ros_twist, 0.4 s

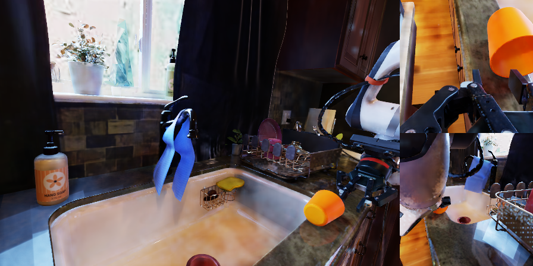R 249 -61 268, 9 81 -58, 99 -10 1, 37. Camera 140 574 516, 76 -62 -18, -62 -78 8

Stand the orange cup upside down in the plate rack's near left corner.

twist: {linear: {x: 0.043, y: 0.002, z: 0.092}, angular: {x: -0.54, y: -0.28, z: 0.32}}
gripper: {position: 0.041}
